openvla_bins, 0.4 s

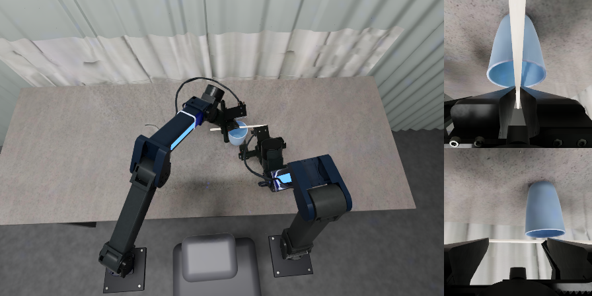R 130 -29 932, -17 -52 84, -98 20 -7, 83. L 57 -83 960, 65 22 73, -8 -93 35, 5. Camera 994, 0 -37 -93

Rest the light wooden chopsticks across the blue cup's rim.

128 128 128 128 128 128 255 128 128 128 129 128 128 78
